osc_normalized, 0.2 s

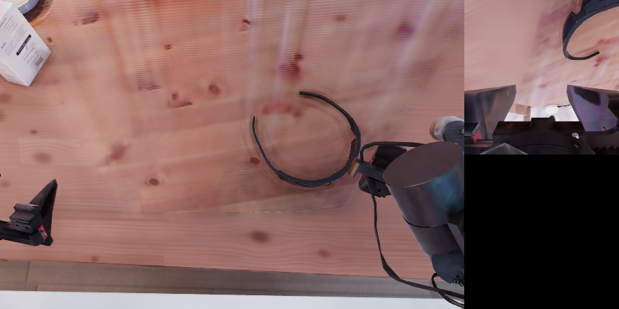R 232 -231 138, 66 -14 -74, 33 94 11, 60. L 214 259 94, 82 -26 -50, 19 96 -20, 88. Camera 72 -15 624, 33 0 -94, 1 -100 0

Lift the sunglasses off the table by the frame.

[0.018, 0.091, -0.034, 0.077, 0.167, -0.138, -0.36, 0.000, 0.000, 0.000, 0.000, 0.000, 0.000, -1.00]
